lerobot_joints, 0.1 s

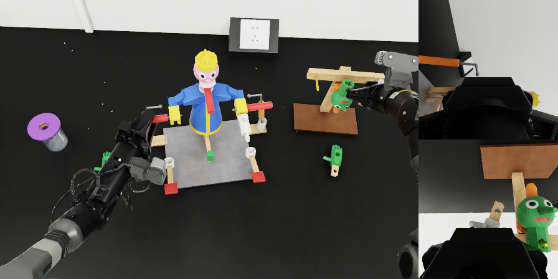R joints -9 133 -126 3 41 -5, 623 -405 168, 72 -14 -68, 16 99 -3, 40. L joints -16 121 -68 14 -47 80, 545 104 179, 90 -44 1, -1 0 100, 29. Camera 135 -4 824, 49 -2 -87, -3 -100 1
{"right_j1.pos": -9.5, "right_j2.pos": 133.1, "right_j3.pos": -126.3, "right_j4.pos": 3.0, "right_j5.pos": 41.2, "right_j6.pos": -4.7, "right_grip.pos": 47, "left_j1.pos": -15.6, "left_j2.pos": 120.8, "left_j3.pos": -68.3, "left_j4.pos": 14.0, "left_j5.pos": -46.8, "left_j6.pos": 79.8, "left_grip.pos": 33}

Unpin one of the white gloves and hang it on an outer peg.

{"right_j1.pos": -9.7, "right_j2.pos": 129.8, "right_j3.pos": -123.3, "right_j4.pos": 3.5, "right_j5.pos": 38.4, "right_j6.pos": -5.2, "right_grip.pos": 47, "left_j1.pos": -15.3, "left_j2.pos": 119.7, "left_j3.pos": -66.0, "left_j4.pos": 14.1, "left_j5.pos": -48.1, "left_j6.pos": 80.1, "left_grip.pos": 35}
